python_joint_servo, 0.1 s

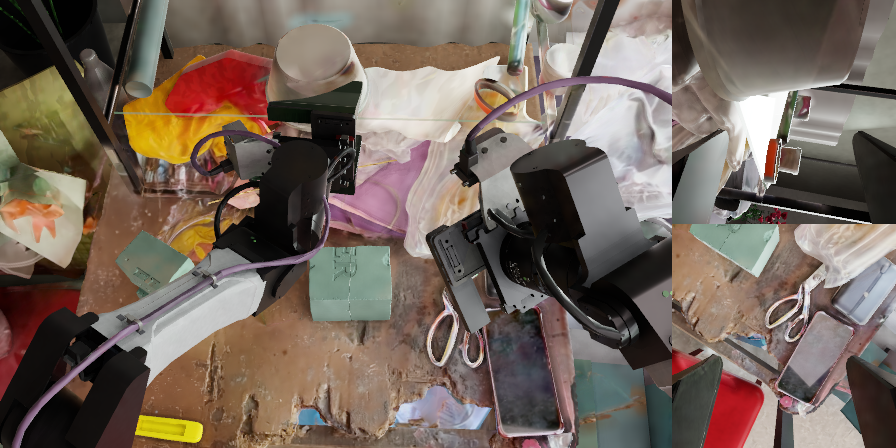R joints 32 83 93 -59 -2 -1, 298 -121 278, 54 37 -75, 55 -83 -1, 87. L joints -32 114 77 25 -26 -94, 526 25 222, 98 -11 -17, 17 -3 98, 87. Camera 3 -3 932, 46 5 -88, 3 -100 -4
right.servo_j([0.551, 1.453, 1.622, -1.023, -0.031, -0.017])
right.gripper.move(0.087)
left.servo_j([-0.567, 1.988, 1.348, 0.445, -0.447, -1.649])
left.gripper.move(0.087)

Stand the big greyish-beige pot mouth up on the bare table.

right.servo_j([0.575, 1.466, 1.614, -0.944, -0.009, -0.008])
left.servo_j([-0.558, 1.997, 1.346, 0.430, -0.420, -1.655])
